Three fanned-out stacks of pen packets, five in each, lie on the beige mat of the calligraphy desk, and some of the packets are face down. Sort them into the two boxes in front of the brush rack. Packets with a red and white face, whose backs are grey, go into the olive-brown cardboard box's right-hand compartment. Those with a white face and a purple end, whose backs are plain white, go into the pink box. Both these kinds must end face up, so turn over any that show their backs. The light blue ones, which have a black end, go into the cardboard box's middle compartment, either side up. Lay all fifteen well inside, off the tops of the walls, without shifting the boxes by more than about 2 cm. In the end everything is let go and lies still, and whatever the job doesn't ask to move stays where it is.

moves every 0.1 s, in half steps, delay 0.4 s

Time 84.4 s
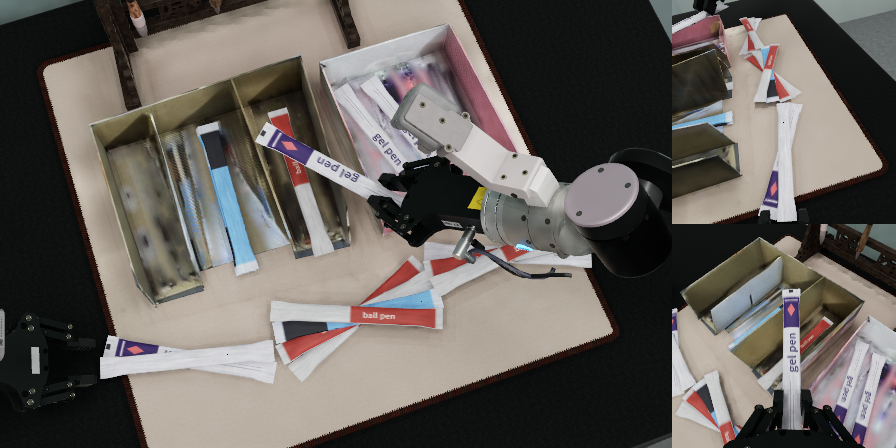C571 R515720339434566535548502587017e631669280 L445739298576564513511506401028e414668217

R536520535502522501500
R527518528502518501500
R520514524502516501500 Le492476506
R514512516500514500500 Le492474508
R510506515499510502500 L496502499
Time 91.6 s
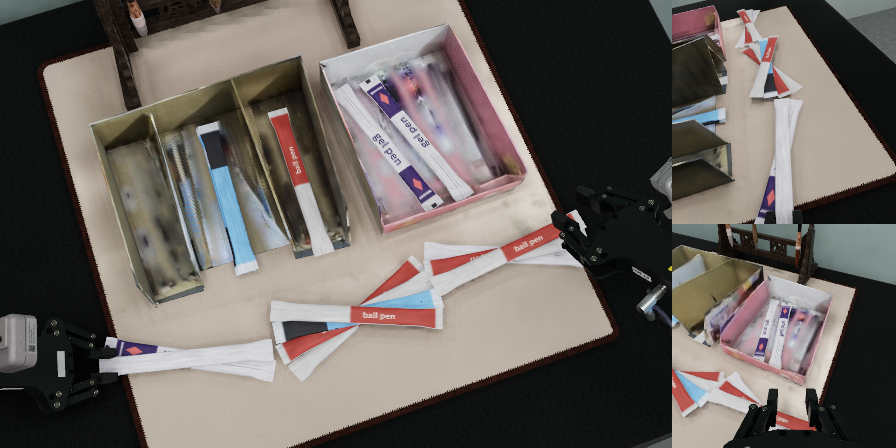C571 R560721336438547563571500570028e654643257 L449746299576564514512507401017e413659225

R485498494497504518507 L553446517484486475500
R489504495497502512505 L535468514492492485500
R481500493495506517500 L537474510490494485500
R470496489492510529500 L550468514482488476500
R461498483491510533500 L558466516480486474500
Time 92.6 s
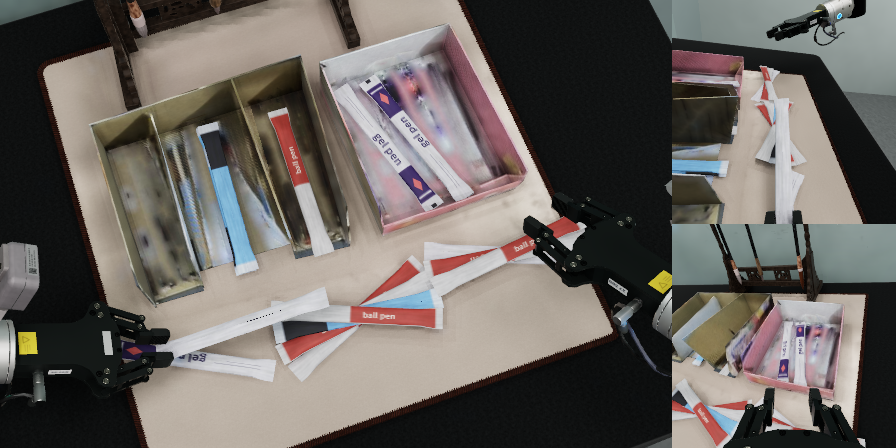C571 R553719333433533566574524563034e652650258 L467732301590542513525476406017e414660226

R457498482490510535500 L549476516480486476500
R457498484492510535500 L548476514478488475500
R457498482493510533500 L546476515478488475500
R457498482491510533500 L543478516478486475500
R455498481490510535500 L541480516478486475500
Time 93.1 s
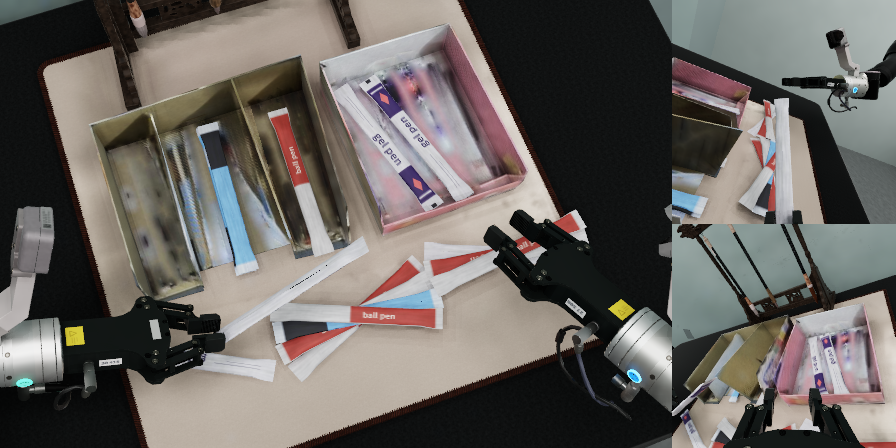C571 R542718329432516572567553552034e648664259 L481726304595523519529449419017e416663228

R455498483492510535500 L540480513478486475500
R455498483493510533500 L537480515478486475500
R455498483491510533500 L535480514478486475500
R455496483491510533500e450570457 L533480516478488475500
R457494484493512533500e444572447 L531480515476488475500
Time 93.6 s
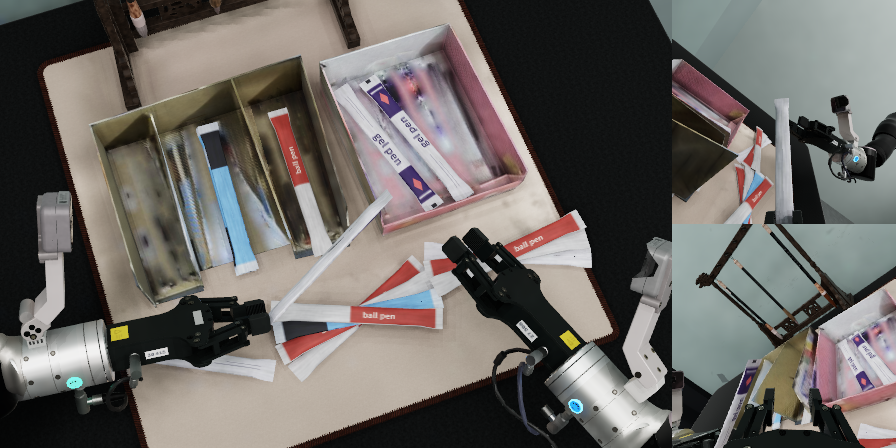C571 R532717326437502577553573542034e641678257 L491722308596509526524429434017e418668228

R463498485493512533500 L527482516477488477500
R468498489494510529500 L521484512481490480500
R475498493494508521500 L516486511488492484500
R479498494496506515500e463530456 L510488509491492487500
R483496495498504514500e466528453 L507490510491494489500
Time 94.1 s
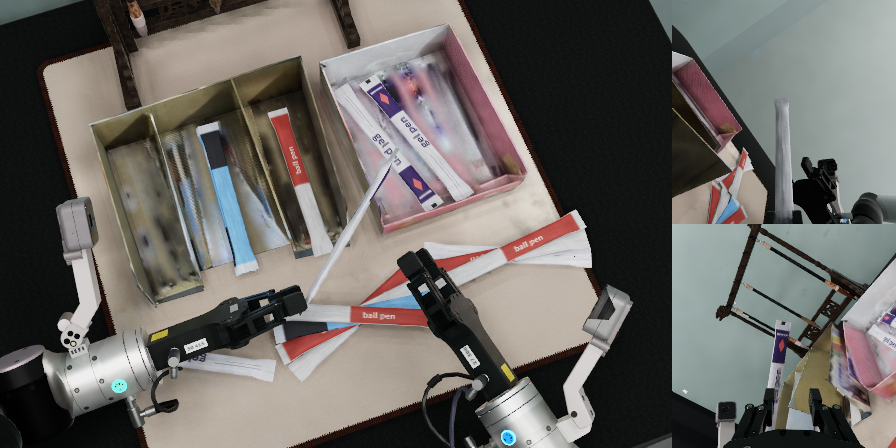C571 R520715320447488584529590531034e628696248 L499718311592494538512411457017e420673226

R487502496496506513500 L506490508491496489500
R488502499497506512500 L506490510493494490500e505514491
R490498499498502508500 L504492507495496495500e505512491
R492498500498502508500e478512469 L504490507496496493500
R488498497497504510500e469514462 L501488511494494492500
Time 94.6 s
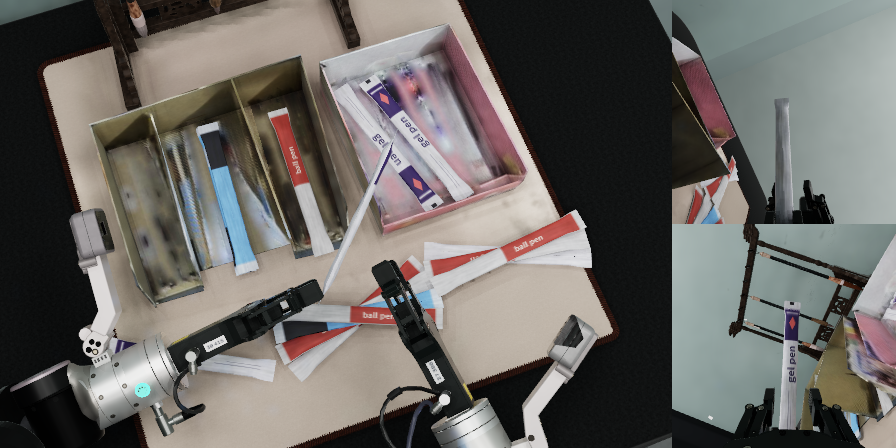C571 R515715318453484587516595527034e618704239 L502716313589488544504406467017e421676225

R491502495497504510500 L504492509494496492500
R496500499 L500492506
L498494506
L496494505
L496494505
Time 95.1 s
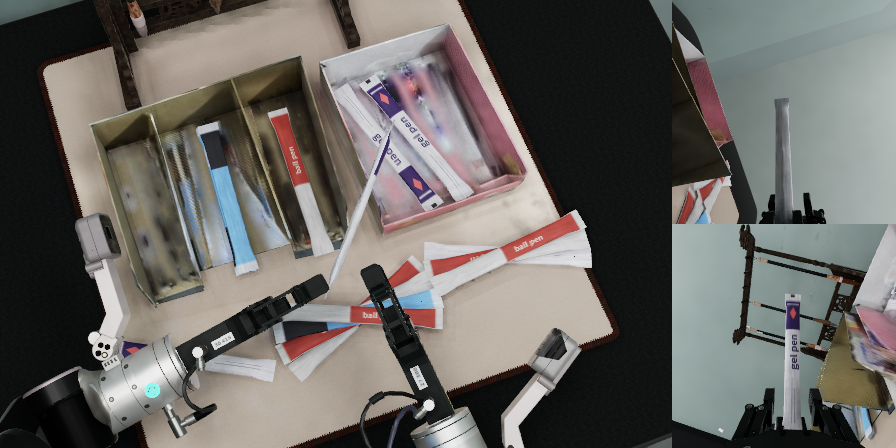C571 R512714317457482588509597524034e613707234 L504715314587486548499404473017e422677223

L496494507
L497496503
hold
hold
hold
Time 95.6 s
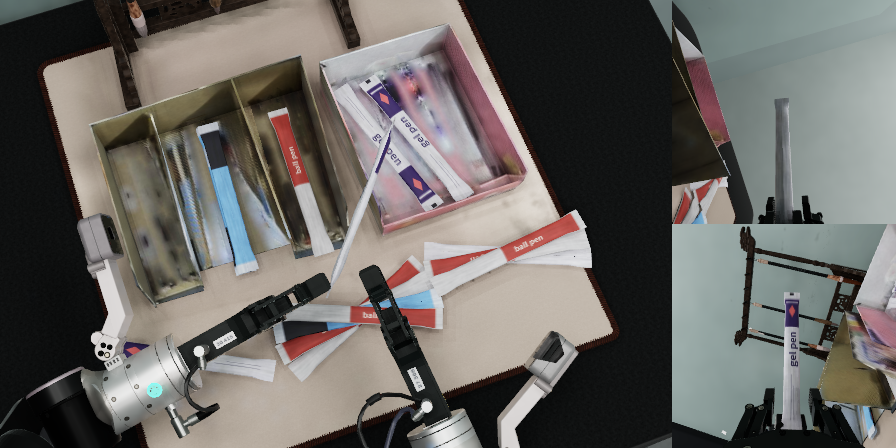C571 R512714317457482588509597524034e612707233 L504715314587485548499404473017e422678223

hold
R493498509
R487496517
R490494514
R492494512
R492496514e485506494
R490494514e484506491
R492500512
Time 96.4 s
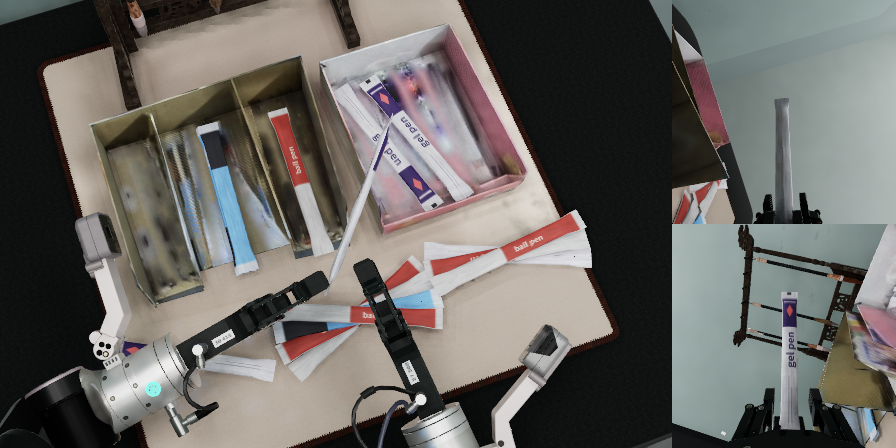C571 R511714319457482589509597524034e610708233 L503715314586485548499404473017e422678223

R495500509
R493496509
R490498507
R492498506500500500495
R495498503500500500495
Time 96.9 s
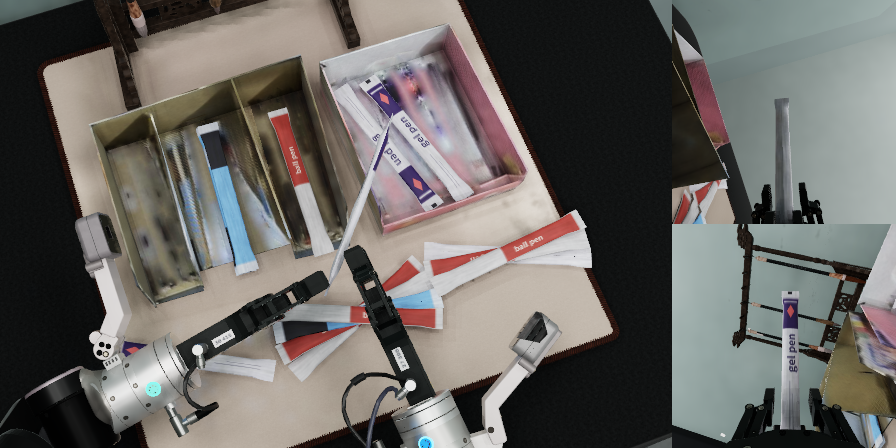C571 R509714322457482588509597524034e607709233 L503714314586485548499404473017e422678223

R498498501500500500492
R498498499500500500492
R498498499500500500492
R498498499500500500492
R500498500500500500492
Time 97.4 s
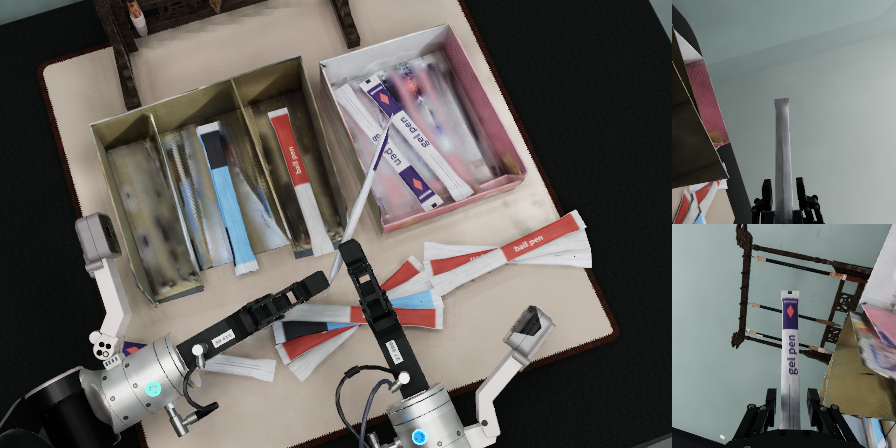C571 R508713323458482589509597524029e606709234 L503714314586485548499404473017e422678223

R500498500500500500492
R500500500500500500492
R500500500500500500495
R500500500500500500495 L500500500500500500514
R500500500500500500506 L500500500500500500511
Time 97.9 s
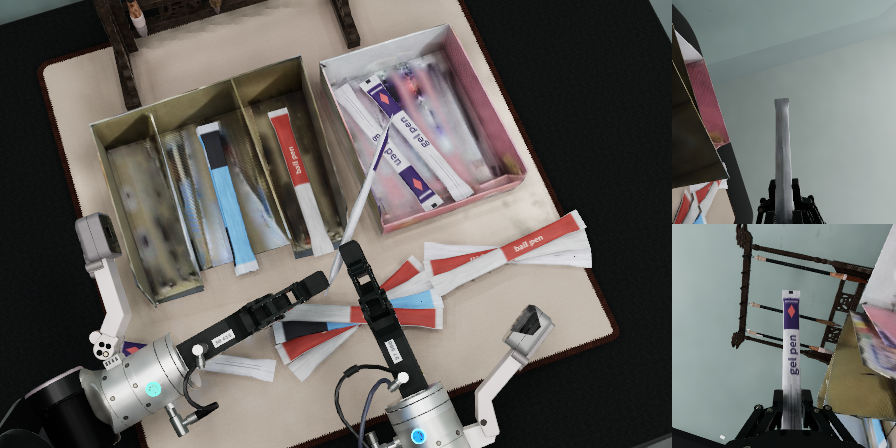C571 R507713323458482589509597524018e606709234 L503715314586485548499404473017e422678223

L500500500500500500507
hold
hold
hold
L492500500506500508500
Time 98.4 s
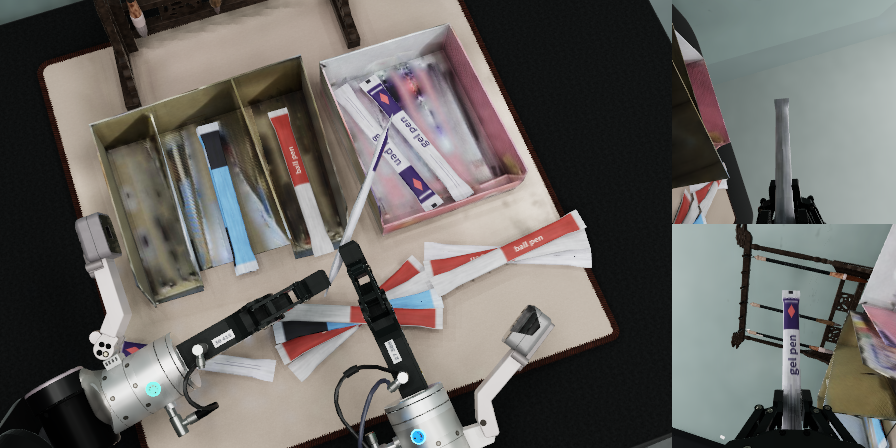C571 R507713323457482589509597524017e606709234 L503715314586485548499404473027e422677223

L482502499510500517500
R503502505500496492500 L469502498514500525500
R505506512501494482500 L465502492517500530500
R509506519504490472500 L459502491518500530500
R511508522503488468500 L458502488518500530500
R514508525503488466500 L456504487518500532500
R512508524506488464500 L454504485518500530500
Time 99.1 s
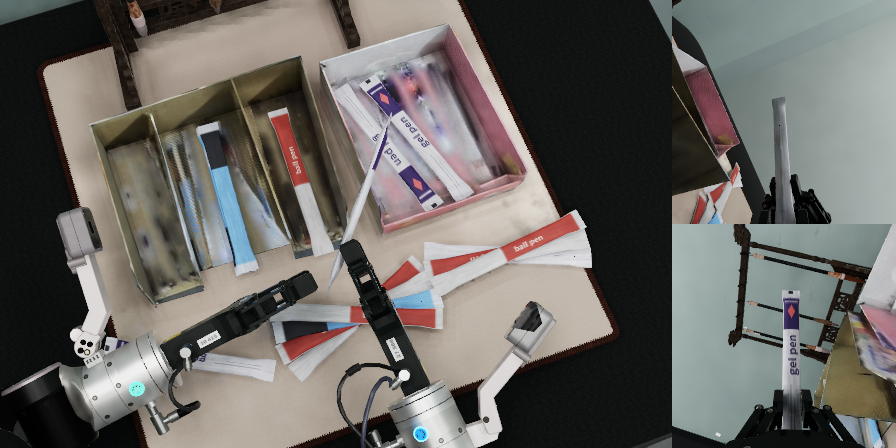C571 R508714325455485588515596524017e609708237 L498715314588495547514408463027e418673221

R511508526506488464500 L453504483518500530500
R511510526503486466500 L454506481516500532500
R511508526504486464500 L452504480517500530500
R513508527504488464500 L452504480518500530500
R513508527503488466500e525472528 L450508480518500530500
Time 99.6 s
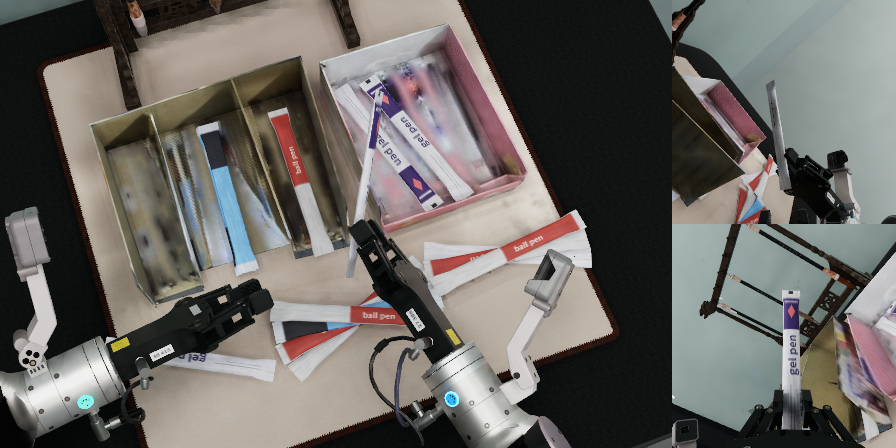C571 R511718331443499582541586529017e620701247 L487716310587512548538424448027e412665214

R513508527504488464500e522474527 L452506478518500530500
R517506530504490464500 L452506478517500530500
R517506530505488466500 L452504478517500530500
R515506529505488466500 L452506480518500530500
R515510529504490464500 L456506479518500530500
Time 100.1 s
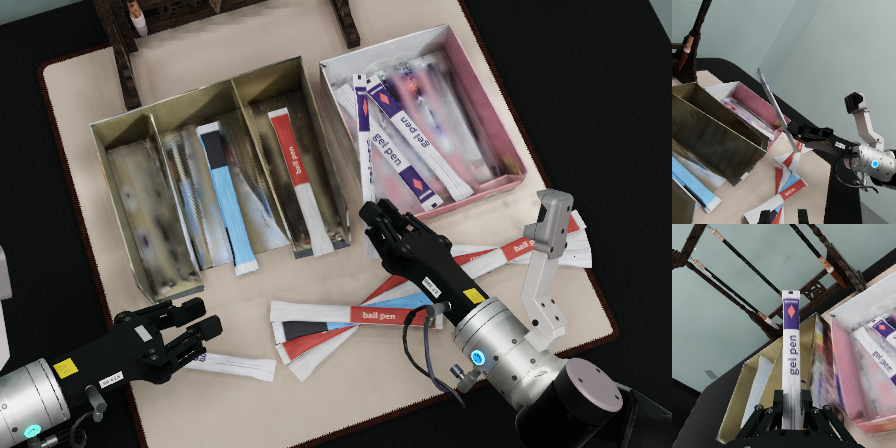C571 R514722337437518575563568537017e627694256 L474718305582527551557447437027e407657205

R513508529504488464500 L458506480517498530500
R513508529504488464500 L458504480517500530500
R516508532506488464500 L462504481517500528500
R517510530505488466500 L466504486516498525500
R517510530503490466500 L479504488510500517500
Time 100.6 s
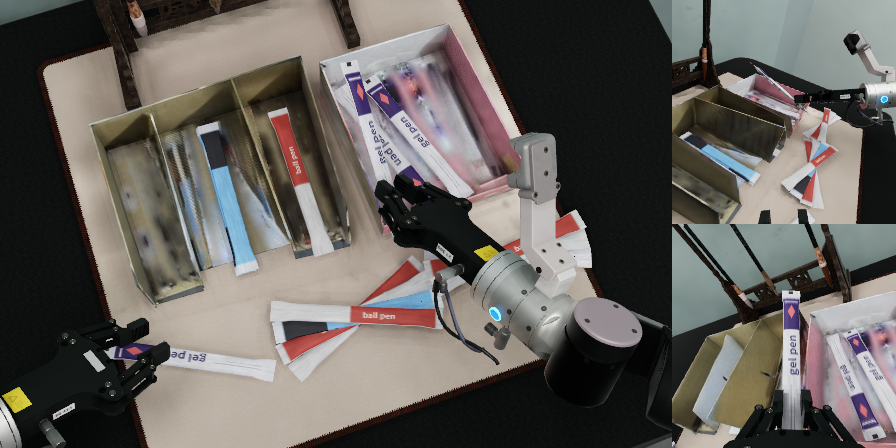C571 R517725343437535570576546545017e630687263 L464719300573539556567474431027e405651196

R514508525502492469500 L486504492505500512500
R509504519504494478500 L489504495504500507500
R504506514503494482500 L497502497
R505508512500494484500
R504504514500494484500
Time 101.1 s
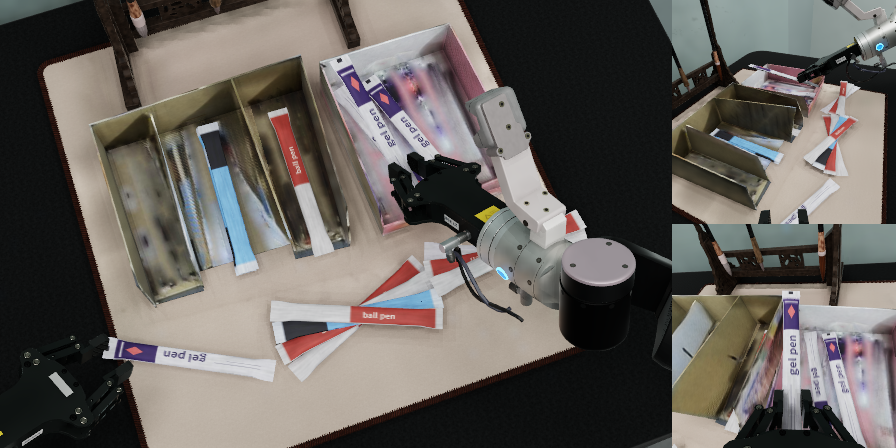C571 R521728350445553564581518555017e629682271 L455720297563546562570499429027e405647188

R503504511501496488500
R504502509501496488500
R506508508500496485500
R502502507502498492500
hold
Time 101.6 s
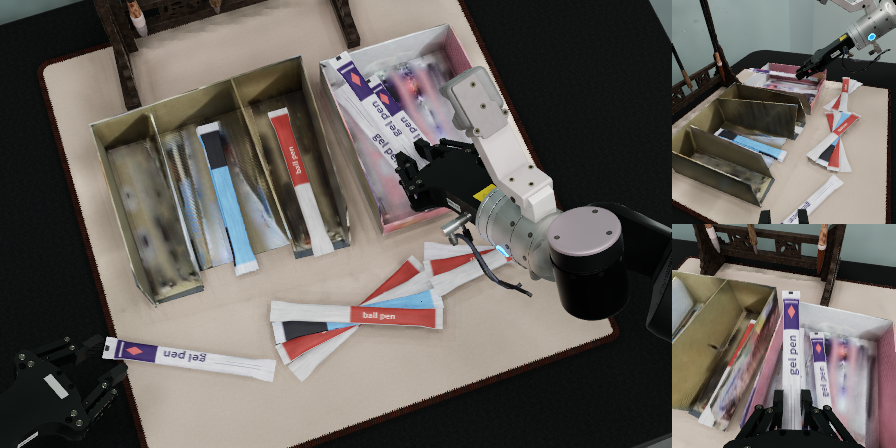C571 R523729353450560562580506559017e627680275 L455720297563546562570500429027e405646188

hold
hold
hold
R500528500493500496500
R502550501490500493500
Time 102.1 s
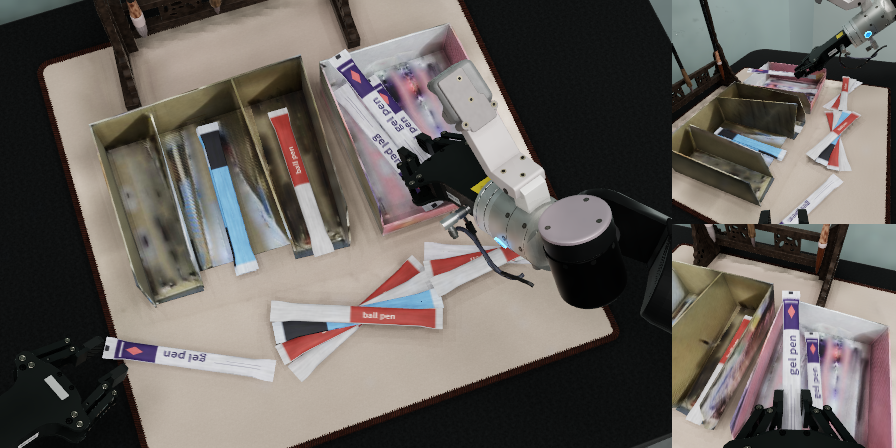C571 R523730355452563562579500561017e626680277 L455720297563547562570500429027e405646188

R502550501490500493500
R502538501493500494500
R500530500
R498526499
R501522498496500499500
R501520498
R501518498
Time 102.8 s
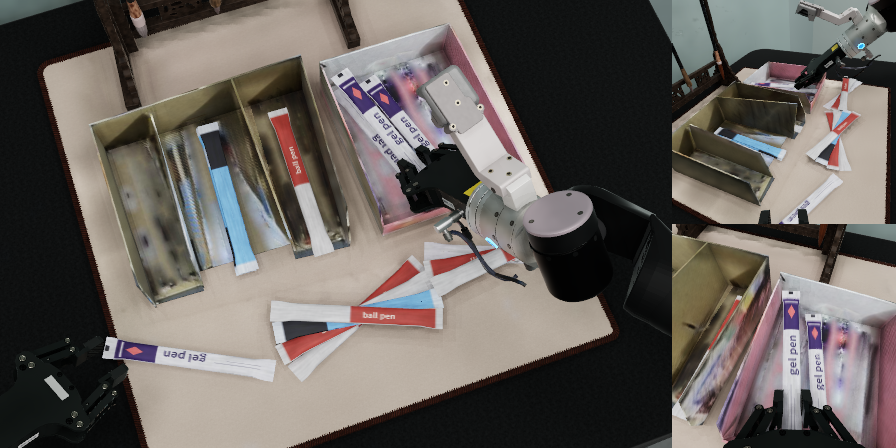C571 R524740355456569558579500561017e623681278 L455720297563547562570500429027e405646188

R499516498
R499514498
R499512498
R501510498
R501508498498500499514
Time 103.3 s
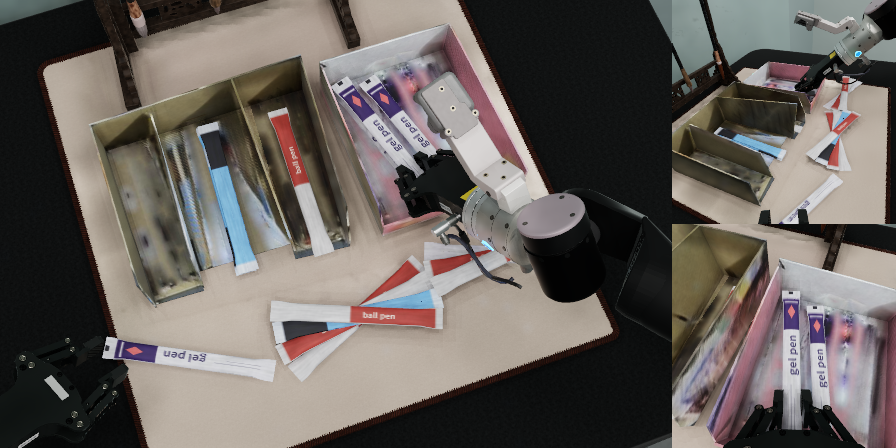C571 R524744355456570557580500561017e622682278 L455720297563547562570500429027e405646188

R501506498498500499511
R499504498500500500507
hold
hold
hold
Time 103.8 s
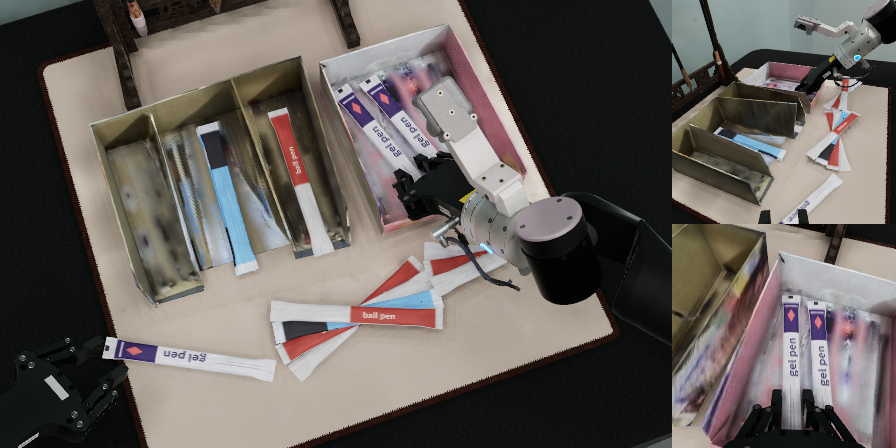C571 R524746355457570557580500561028e621683278 L455720297563547562570500429027e405646188

hold
R504486493502490501500
R506470487503482503500
R516460482507474504500
R516456473511468505500
R520464464511466505500
R518470457509466507500
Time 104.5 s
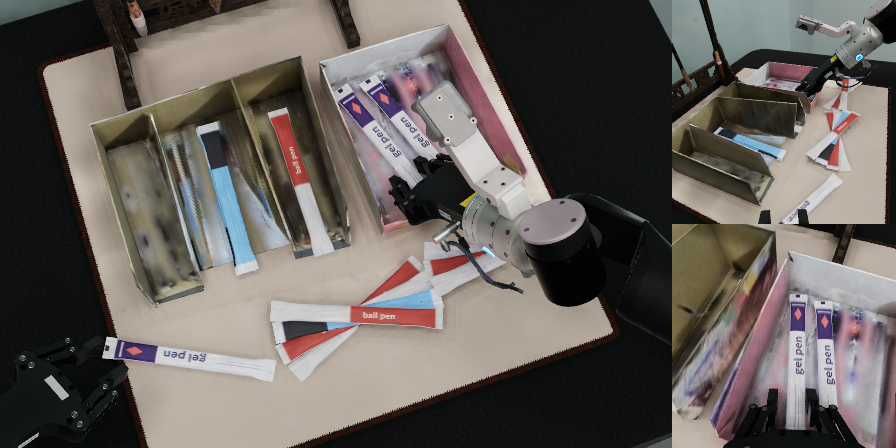C571 R524744353452569554575501566028e624680277 L455720297563547562570500429027e405646188

R520482452509466505500
R520488445511466505500
R520498437509466507500
R521506433507466504500
R520512431507468504500
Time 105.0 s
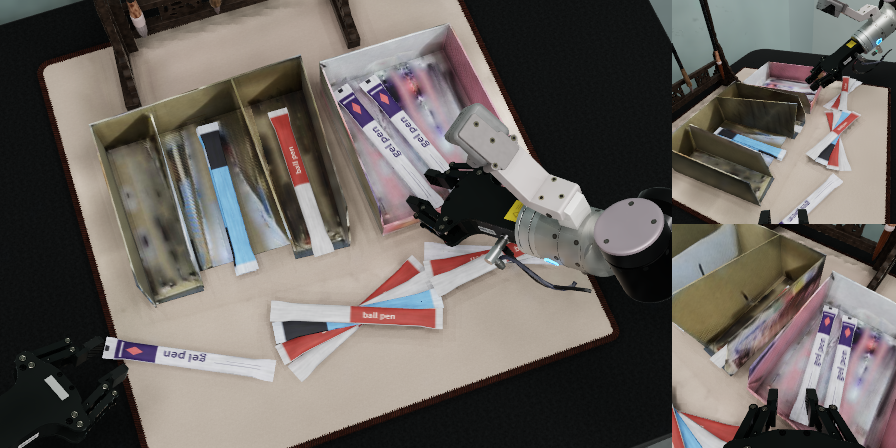C571 R527735343432561542551498586028e636670274 L455720297563547562570500429027e405646188

R518512435507472506500
R516512452503480503500
R514512465504484501500
R511508468504486501500
R511510470502488501500
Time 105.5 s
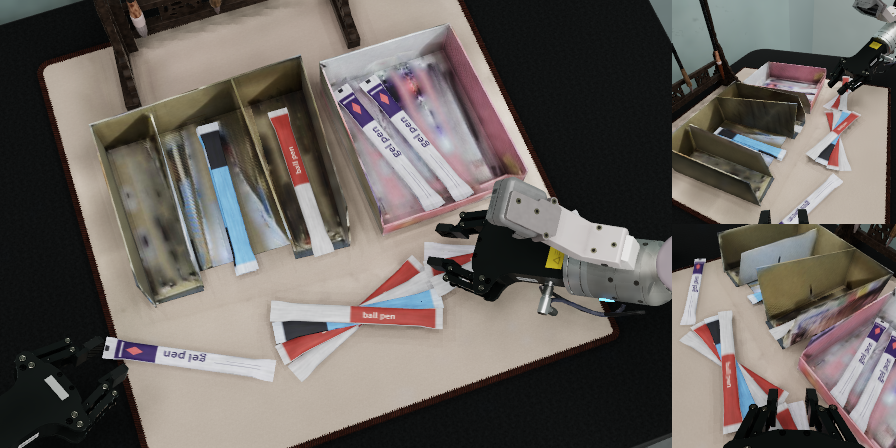C571 R530735326418553523523492597028e643664269 L455720297563547562570500429027e405646188

R509506476502490501500
R509506482502492501500
R508504486502494501500
R506504485502494501500
R506504485502494501500
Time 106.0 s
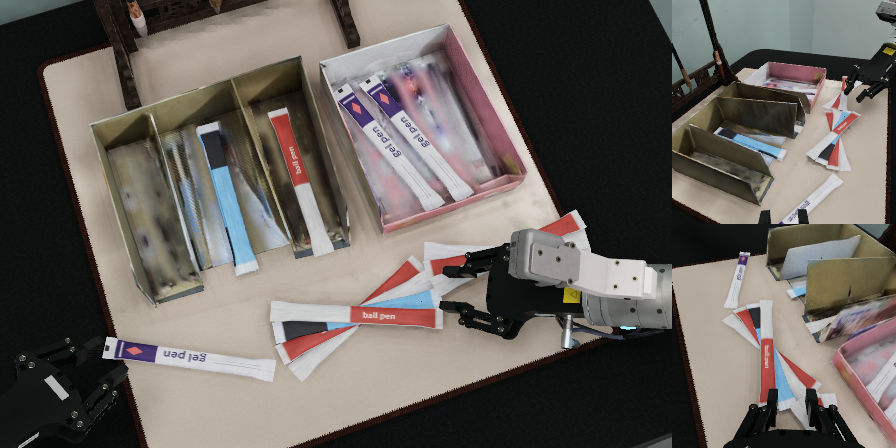C571 R532737318415551514511490599028e644663267 L455720296563547562570500429027e405646188

R508504486501494502500
R508504488502494501500
R506504493
hold
hold
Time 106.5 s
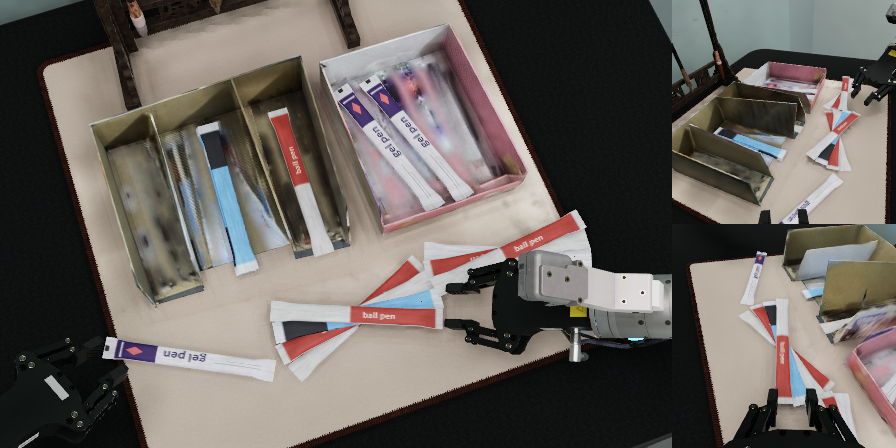C571 R533738314414549510505488599028e645662267 L455720296563547562570500429027e405646188

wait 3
R498504501
R494508500
R487516501
R483518501
R485518502
R489514501
R493514502
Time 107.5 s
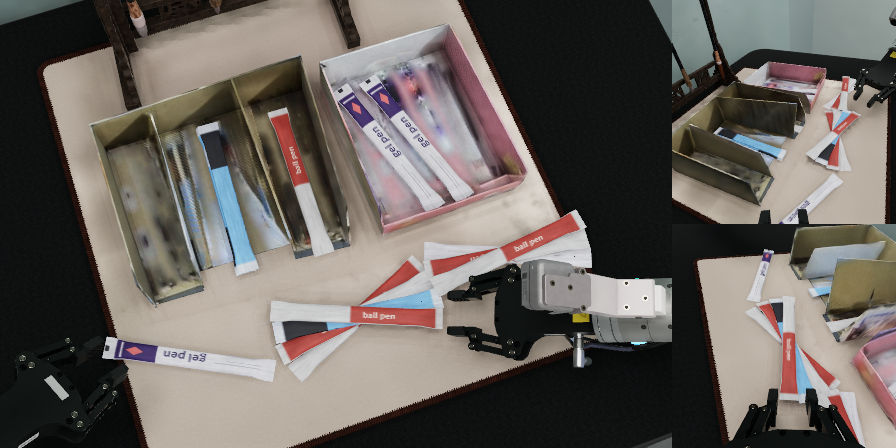C571 R533740313414550509503487599028e644663267 L455720296563547562570500429027e405646188

R493514502
R491516502
R494514500
R498510501
R499506502498500501495
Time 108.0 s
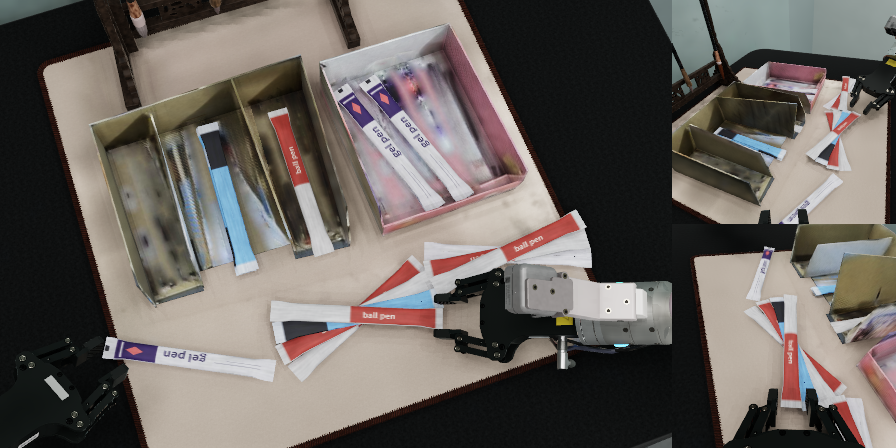C571 R530743313414550509503487599028e642666268 L455720296563547562570500429027e405646188

R498504501498500501495
R498502501500502500492
R498502501500502500492
R498502499500500500492
R500502500500500500492
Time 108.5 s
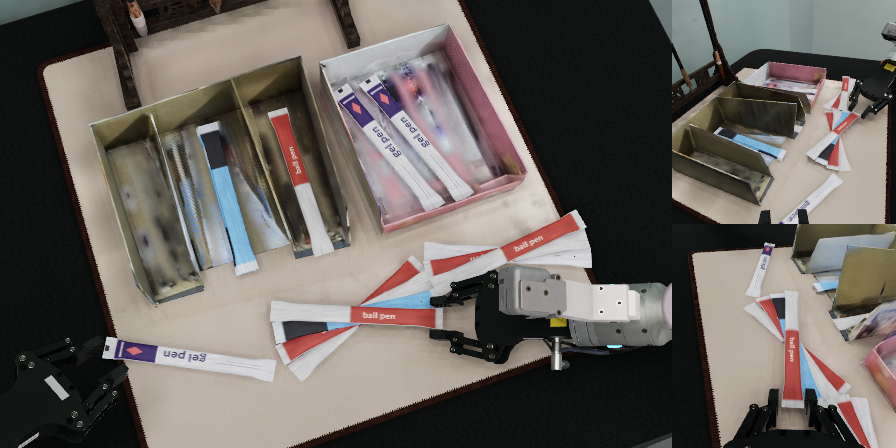C571 R530745313414550509503488599024e641668269 L455720296563547562570500429027e405646188

R500502500500500500492
R500500500500500500495
R498472499500502508495
R496444499501502517506
R488420505504512524500
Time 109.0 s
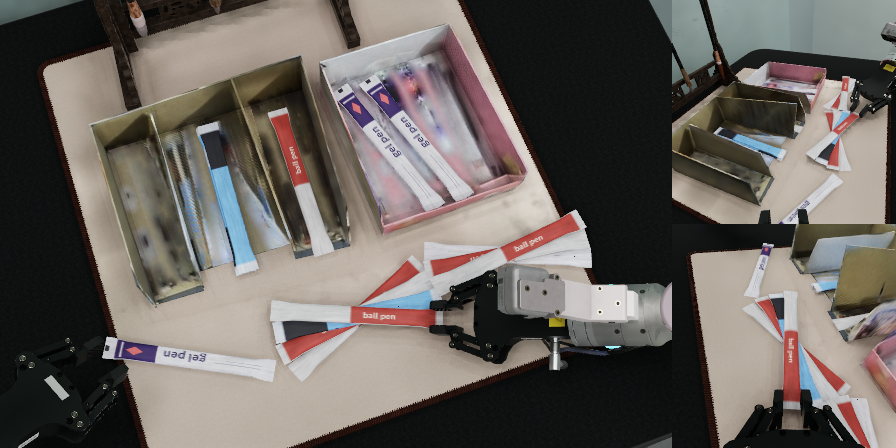C571 R529745313414549509504488599017e642668268 L455720296563547562570500429027e405646188

R479412507503522526500
R470426502502528521500
R468444503501532517500
R465462505501534513500
R463472506500536508500
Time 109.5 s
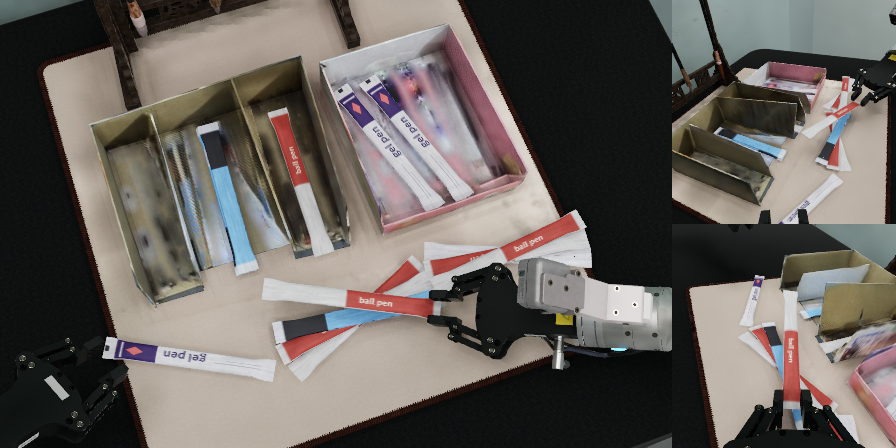C571 R527731314408536518514488598017e644666266 L455720296563547562570500429027e405646188

R459478505500534508500
R460484509500534508500
R463494514496536505500
R461498514496534505500
R460500516496534507500
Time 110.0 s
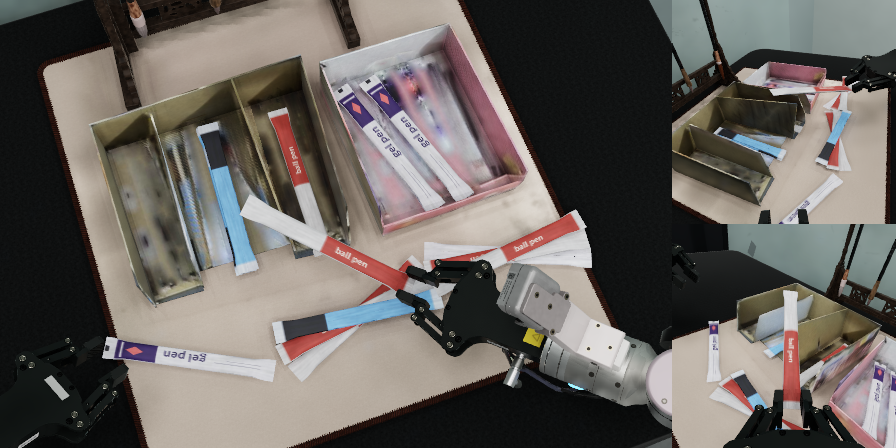C571 R520723317415527545544489589017e643669264 L455720296563547562570500429027e405646188

R463506521495536505500
R466512524493536504500
R469512522493530504500
R479512517495520503500
R484508514497516503500e456534486
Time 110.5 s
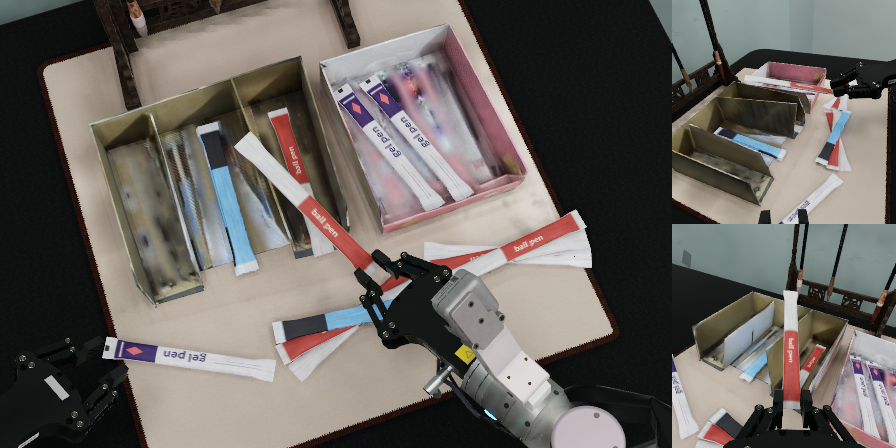C571 R511723322434525571572493570017e632685264 L455720296563547562570500429027e405646188

R487510515496516501500e458530486
R490510514496516501500
R492506512498514501500
R493504509498508501500
R495504511498508501500
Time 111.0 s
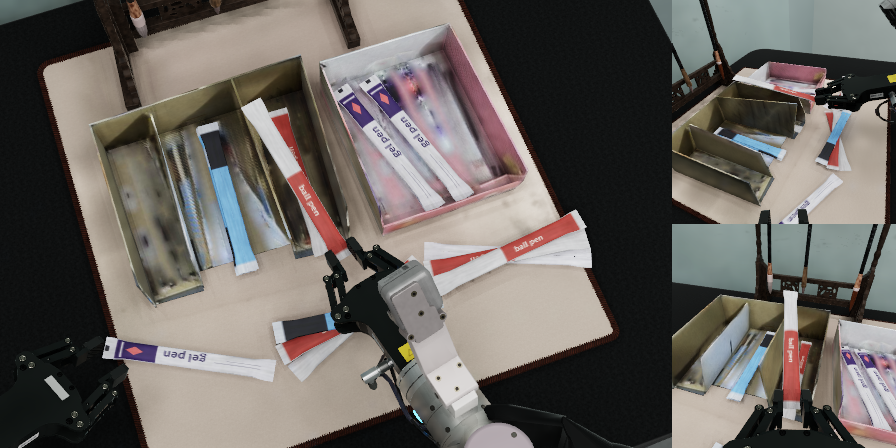C571 R505726326450528582585497552017e617697262 L455720296563547562570500429027e405646188

R496506513498510501500
R493506510498510501500
R495502509499506502500
R498498506
R503496505
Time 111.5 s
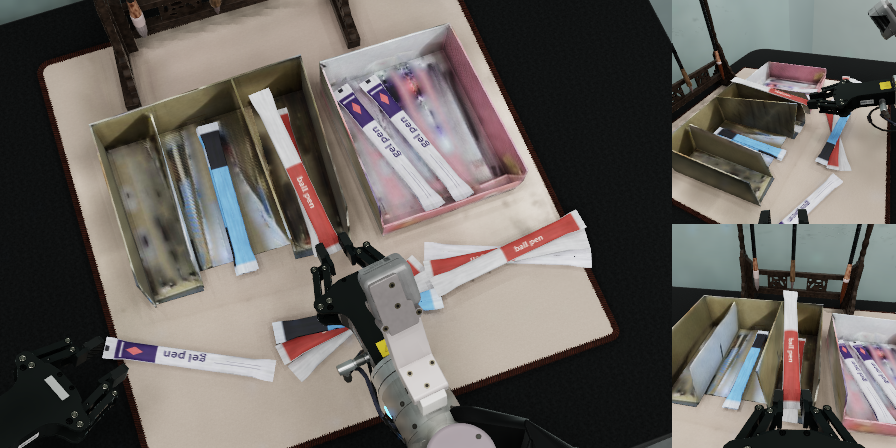C571 R503728329459530586590500543017e610702260 L455720296563547562570500429027e405646188

R501496504
R501496504
R501496504
R501496504
hold
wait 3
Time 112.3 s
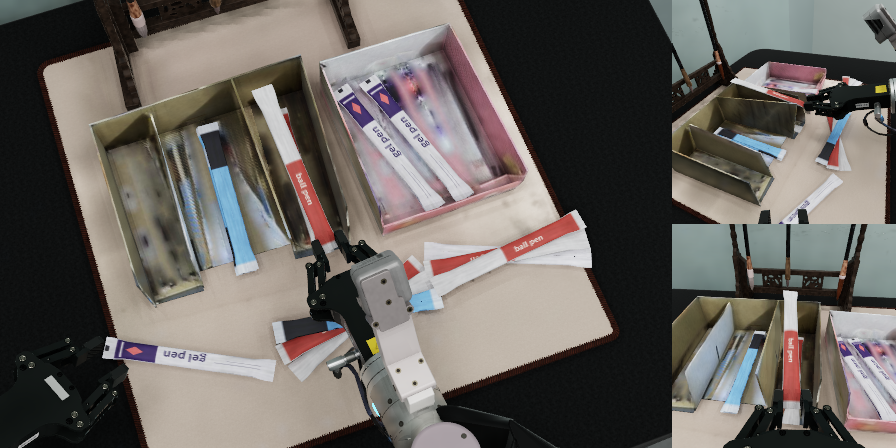C571 R502729330461530587591500541017e607703260 L455720296563547562570500429027e405646188

R500504500499502498500
R500508500497502497500
R496532507485506494500
R496550515477510492500
R494544515481510493500
R497524510491506495500e477512487
R498520508492504498500e482510484
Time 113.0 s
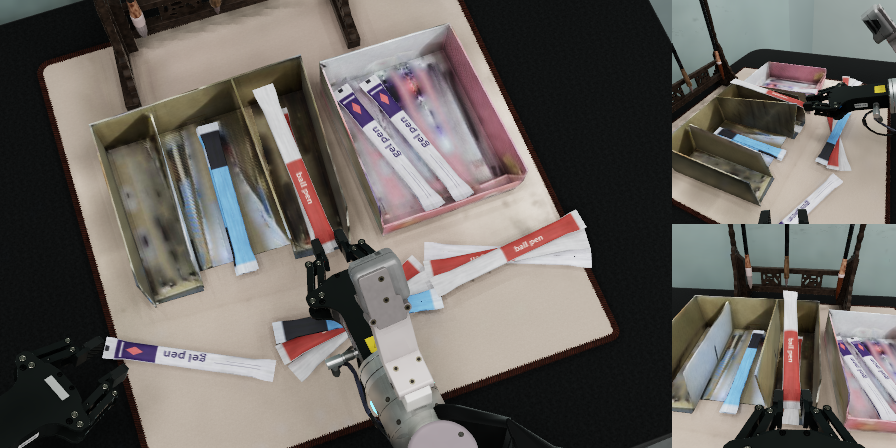C571 R502732330464535586592500539017e605703260 L455720296563547562570500429027e405646188

R498530506490504497500
R496528505491504495500
R497522503493502496500
R498516506
R499516504496502499500
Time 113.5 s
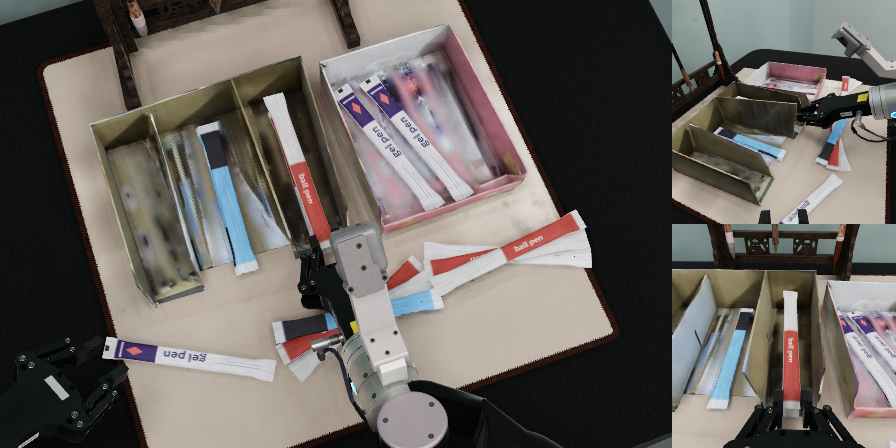C571 R502740334470546584594500533017e599706259 L455720296563547562570500429027e405646188

R497514503e487506488
R498510501e489506488
R501514496496502499500
R499512498
R499508498498500499514
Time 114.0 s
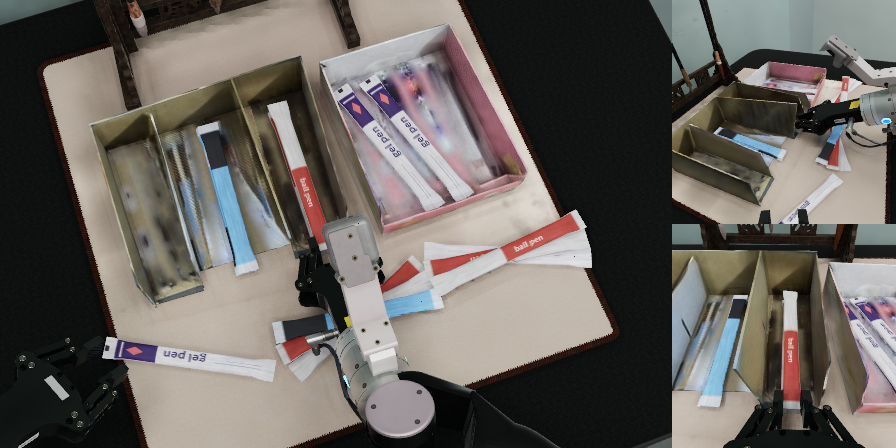C571 R501744335472549583595500532017e597706258 L455720296563547562570500429027e405646188

R501506498498500499511
R501504498498500499506
hold
hold
hold
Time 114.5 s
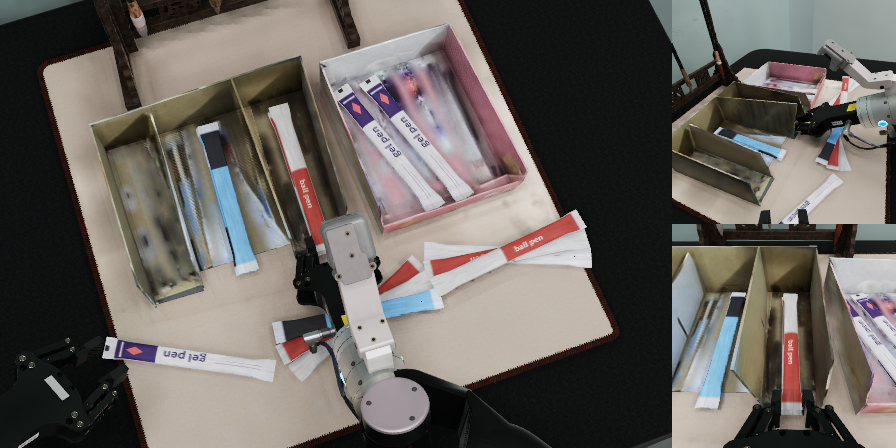C571 R501746335473550582595500531024e595707257 L455720296563547562570500429027e405646188

R508484479 L525506507499502502500
R513464462 L551512517501506502500
R521456454502494501500 L572512518502510501500
R526456453502492501500 L572516518501508502500
R531458455500492500500e547498467 L572518518501508502500
R517472468500494500500e528502468 L549512510500508500500
R529476477500490500500 L549512510500506500500
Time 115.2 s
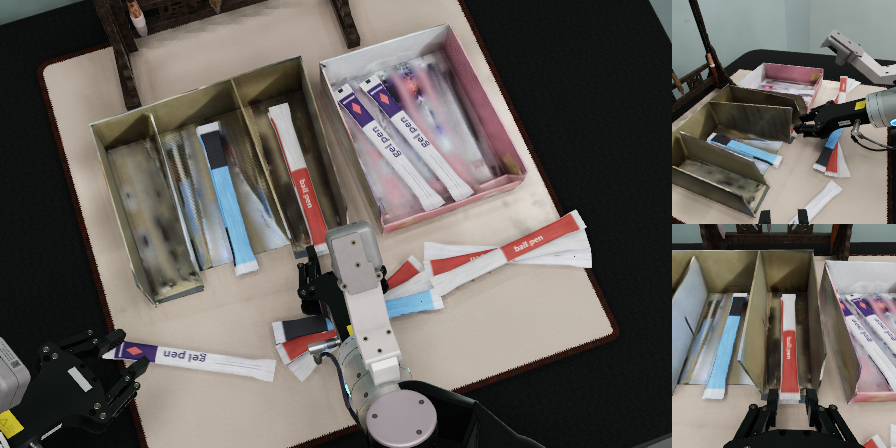C571 R503740330472550582595500532028e599707255 L463722300564547561568502427027e405649192

R542468477502482501500 L556518516501506502500
R554460478502482501500 L572518518502510501500
R535474485500488500500 L547512511500506500500
R534482497502486501500 L544514513499504502500
R542486499502478501500 L555518518501506502500
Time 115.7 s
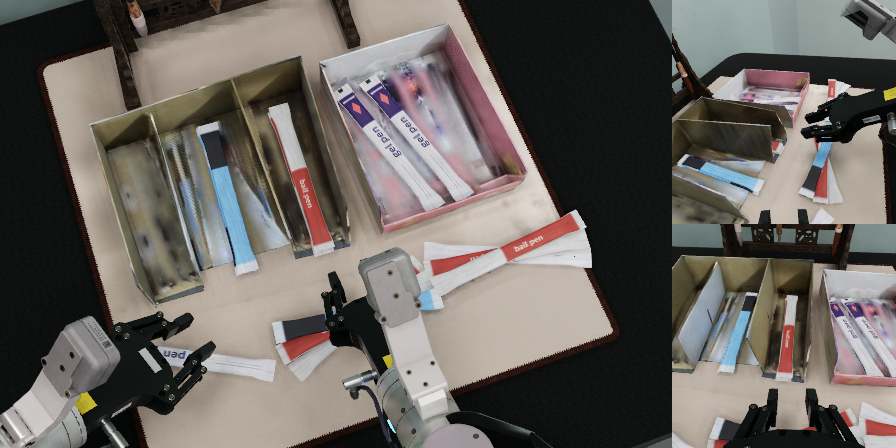C571 R509732322465550579592500540028e610705251 L476725304566547558564504423027e406653200

R555484505502478499500 L570518518501510502500
R536488504501486498500 L545514511
R535492508502486501500 L544512513502506501500e516528525
R538494511501480502500 L555516518501506502500e524534534
R553496517501478498500 L569516520500506500500
